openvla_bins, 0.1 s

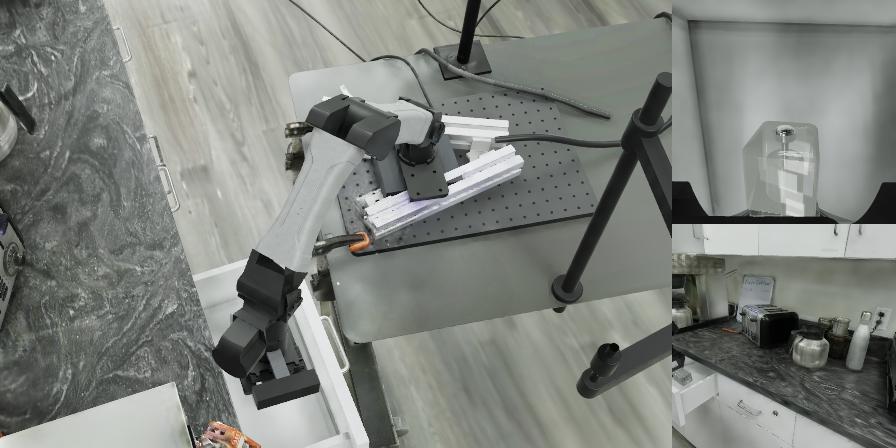R -122 206 1320, -7 65 76, -93 22 -28, 44. Camera 1334, 0 -54 -84

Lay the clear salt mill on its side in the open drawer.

127 130 131 127 128 128 114
